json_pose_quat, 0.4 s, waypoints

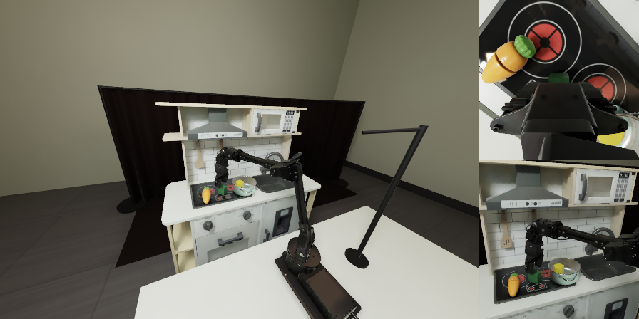R 357 166 58, 12 9 -99, 63 -77 0, 43. Camera -194 343 405, 84 -41 -37, -42 -91 4
{"arm": {"position": [0.357, 0.166, 0.058], "rotation": [0.024, -0.939, -0.336, -0.071], "gripper": 0.043}}

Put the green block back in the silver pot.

{"arm": {"position": [0.354, 0.165, 0.034], "rotation": [0.022, -0.936, -0.344, -0.075]}}
